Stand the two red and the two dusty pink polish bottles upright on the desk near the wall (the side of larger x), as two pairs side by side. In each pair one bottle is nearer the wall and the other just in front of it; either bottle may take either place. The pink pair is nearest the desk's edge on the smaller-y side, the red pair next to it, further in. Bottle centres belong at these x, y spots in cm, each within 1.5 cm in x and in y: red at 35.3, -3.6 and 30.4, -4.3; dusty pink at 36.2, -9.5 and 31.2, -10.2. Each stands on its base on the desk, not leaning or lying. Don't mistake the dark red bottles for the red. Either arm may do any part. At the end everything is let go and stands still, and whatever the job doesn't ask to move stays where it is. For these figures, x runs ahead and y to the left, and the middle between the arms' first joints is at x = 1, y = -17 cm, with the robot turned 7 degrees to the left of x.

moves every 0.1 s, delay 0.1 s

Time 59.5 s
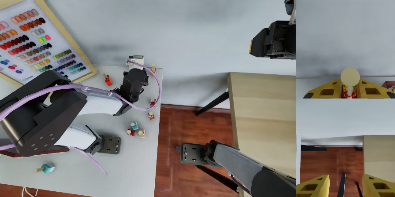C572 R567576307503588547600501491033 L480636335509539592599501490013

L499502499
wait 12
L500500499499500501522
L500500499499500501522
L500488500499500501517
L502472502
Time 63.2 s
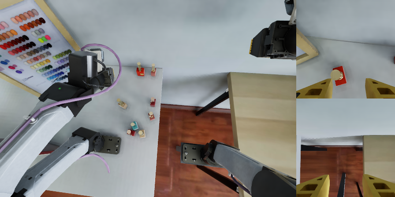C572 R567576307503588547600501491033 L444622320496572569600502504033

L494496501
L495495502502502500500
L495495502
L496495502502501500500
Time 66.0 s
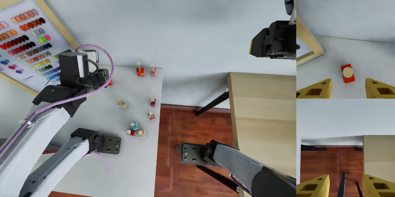C572 R567576307503588547600501491033 L440622320497572569600501503033

hold
L499511504
L498518507500499499500
L498523508
L498528505
L497527503
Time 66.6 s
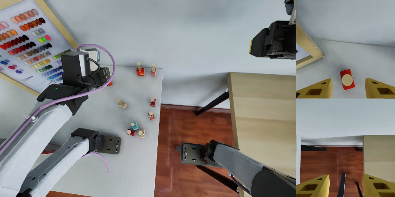C572 R567576307503588547600501491033 L440624322497571570600501504033

L498524502
L498522501
L499520499
L499520499
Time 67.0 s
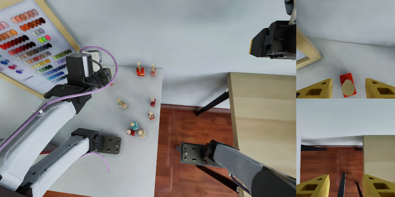C572 R567576307503588547600501491033 L440628325496570571600501504033

L498521498497500500500
L498523497496500500500
L498522496496500500500
L498519495497500500500
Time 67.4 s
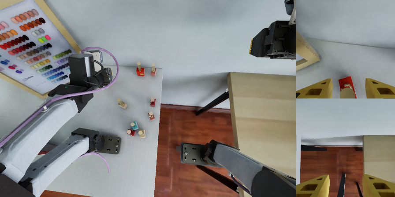C572 R567576307503588547600501491033 L440631326496570571600501505033

L498517494497500500500
L498516493496500500500
L498515493496500500500
L498516493496500500500
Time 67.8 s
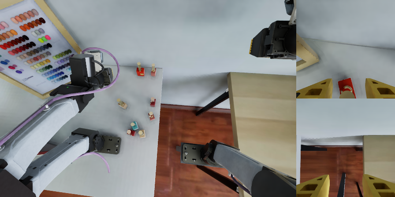C572 R567576307503588547600501491033 L440631326496570572600500505033

L498516493496500500500
L498514493496500500500
L499508496
L500503498
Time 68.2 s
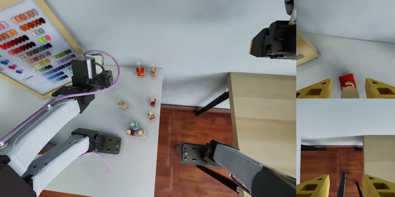C572 R567576307503588547600501491033 L439634325496572569600500505033

hold
hold
hold
hold
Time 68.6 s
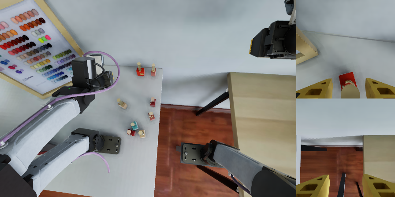C572 R567576307503588547600501491033 L440635324496572569600500505033

L500500500500500500466
L500500500500500500466
L500500500500500500487
L500500500500500500488
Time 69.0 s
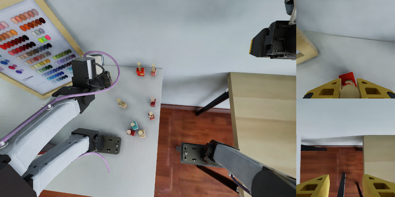C572 R567576307503588547600501491033 L440635324496572569600501505013

L500500500500500500488
L500489500
L501477500
L510467500
L519457501
L531460501
L536469497501496500490
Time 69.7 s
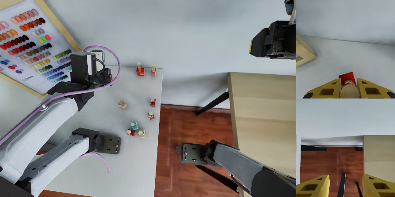C572 R567576307503588547600501491033 L444628325499573569600500501013

L535480495500493501490
L534486496499491501490
L532491499500490501490
L532491500501489501490
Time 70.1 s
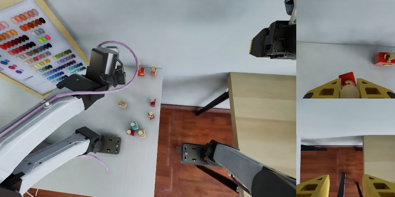C572 R567576307503588547600501491033 L461624323501574568600500498013

L532493501502489501490
L532494502503490501490
L518493502504490501490
L513499502504491501490
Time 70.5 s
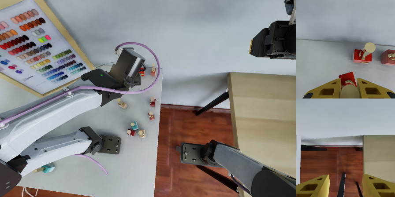C572 R567576307503588547600501491033 L473626322499575567600501500013

L510502503504491501490
L513505504504493501490
L511498505505494500490
L507495508507495498490
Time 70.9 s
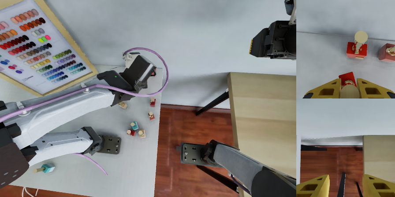C572 R567576307503588547600501491033 L477632320495576565600503504013

L503495509507495498490
L502499508506496499490
L500504505504496501490
L498506502503496502490
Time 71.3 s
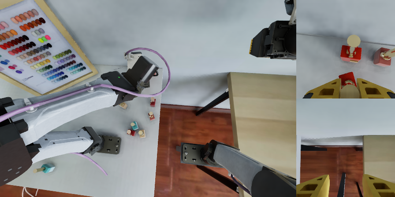C572 R567576307503588547600501491033 L478632322497574567600500505013

L497506502503496502490
L497506502504497502490
L498505502504497502490
L498502502504497502490
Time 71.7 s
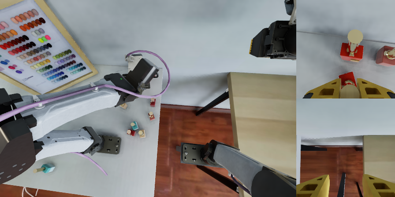C572 R567576307503588547600501491033 L478635322496574568600500506013

L498501501503497502490
L497501499502497503490
L497501499501497503490
L496501499501497503490
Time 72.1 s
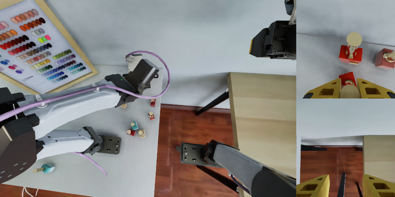C572 R567576307503588547600501491033 L479635323496573569600499506013

L496501499501498503490
L497501498501498502490
L497501498
L497501499
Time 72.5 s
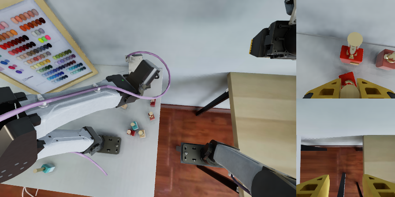C572 R567576307503588547600501491033 L478635323495572570600500508013

L497501499
L498501499
L498501499
L498501499
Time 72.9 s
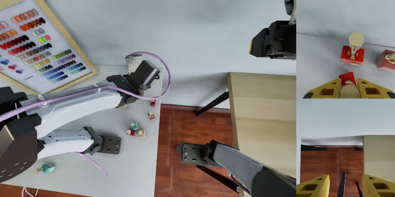C572 R567576307503588547600501491033 L478635323494571570600500508013

L499501499
L499501499
L499501499
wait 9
L499501499499500501522
L499500499499500501522
L500490497499500501517
L502479497
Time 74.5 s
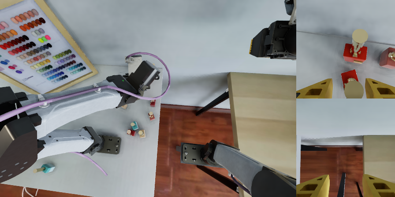C572 R567576307503588547600501491033 L477636321492573568600503509033

L506466492501501498500
L511453490502501495500
L515452483502502494500
L514460475499502495500
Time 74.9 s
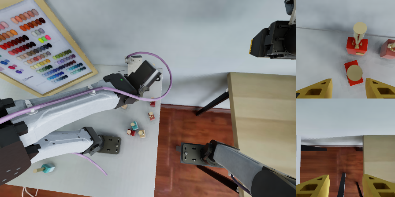C572 R567576307503588547600501491033 L478628317493575566600505506033

L512473467497502496500
L511479464496501497500
L512483463496501496500
L513484464496500495500
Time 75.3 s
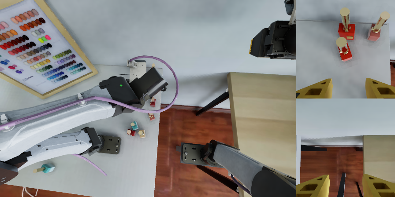C572 R567576307503588547600501491033 L482625305495579562600507499033

L513485465496500494500
L513486465496500494500
L514486464495500494500
L515487463495500494500
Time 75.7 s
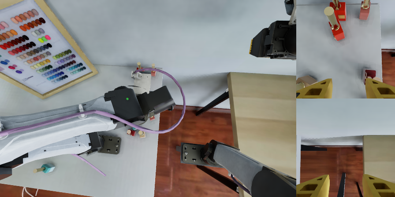C572 R567576307503588547600501491033 L485625293498582558600507494033

L512488475496499493500
L510490476495498494500
L509492477495498495500
L512491476495500495500
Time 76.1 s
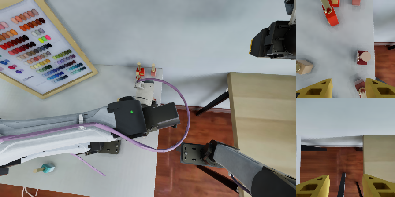C572 R567576307503588547600501491033 L487624285500584555600505493033

L511492482496500496500
L509494485496499497500
L509494486496499497500
L509494486497499497500
